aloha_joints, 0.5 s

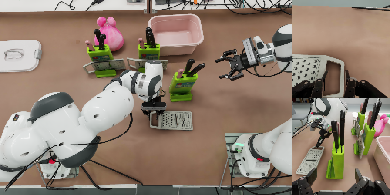R joints 49 -23 -48 -155 53 126 -127, 367 -327 244, -6 83 -56, 100 7 0, 84. L joints 84 -44 -140 -106 -58 105 154, 166 -2 47, -58 -1 -82, 0 100 -1, 36. Camera -45 29 1035, 32 1 -95, -1 -100 -1
[1.459, -0.770, -2.445, -1.848, -1.021, 1.832, 2.693, 0.43, 0.850, -0.407, -0.830, -2.711, 0.919, 2.197, -2.224, 1.00]

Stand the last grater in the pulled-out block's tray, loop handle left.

[1.453, -0.762, -2.443, -1.861, -1.005, 1.837, 2.700, 0.44, 0.848, -0.410, -0.828, -2.714, 0.918, 2.198, -2.221, 1.00]
